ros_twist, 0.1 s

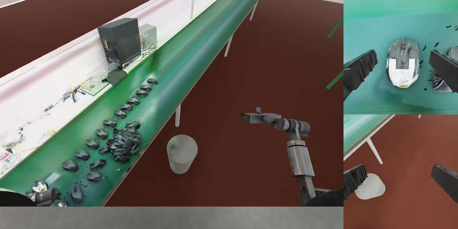R 699 -505 337, 73 0 -69, 1 -100 0, 96. L 235 691 68, 15 21 -97, 82 -57 0, 75. Base. Camera 63 2 1153, 61 -1 -79, 0 -100 1

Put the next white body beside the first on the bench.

right_twist: {linear: {x: 0.000, y: 0.000, z: 0.000}, angular: {x: 0.00, y: 0.00, z: 0.00}}
right_gripper: {position: 0.095}
left_twist: {linear: {x: 0.040, y: 0.060, z: 0.058}, angular: {x: 0.00, y: 0.00, z: -0.04}}
left_gripper: {position: 0.075}
cmd_vel: {linear: {x: 0.000, y: 0.000}, angular: {z: 0.00}}
